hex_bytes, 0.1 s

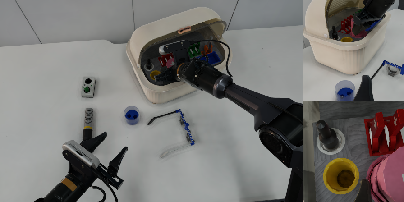R 78 746 475, -17 82 55, 95 0 30, 63. L -99 651 193, 56 25 79, 82 0 -58, 60. Camera 896, 0 90 44, 100 0 0

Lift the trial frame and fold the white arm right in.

7BD8307667EB7F47E35B7800800800800800800652
